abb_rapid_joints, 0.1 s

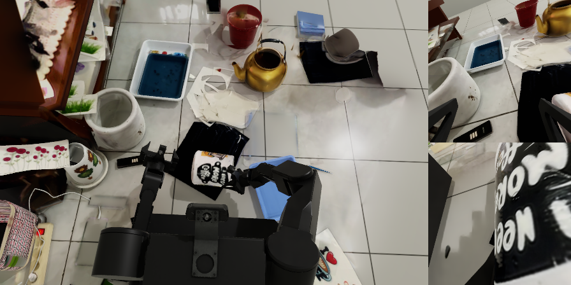R joints -50 19 116 -44 -55 40 -20, 365 -53 88, -7 82 -57, 95 -12 -29, 15. L joints -4 -11 -5 106 -6 -4 -32, 444 210 300, 93 -4 -36, -15 -95 -29, 99. Camera -50 -24 1438, 42 2 -91, 4 -100 0
T_ROB_R: MoveAbsJ [-49.8,18.6,115.7,-43.8,-55.5,40.4,-20.5], vmax, fine, tool0;
T_ROB_R: g_MoveTo 14.7;
T_ROB_L: MoveAbsJ [-3.8,-10.9,-5.5,105.8,-5.7,-3.7,-32.0], vmax, fine, tool0;
T_ROB_L: g_MoveTo 99.3;

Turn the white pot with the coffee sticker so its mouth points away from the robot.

T_ROB_R: MoveAbsJ [-48.7,17.8,114.4,-41.8,-52.6,43.3,-22.3], vmax, fine, tool0;
T_ROB_R: g_MoveTo 0.6;
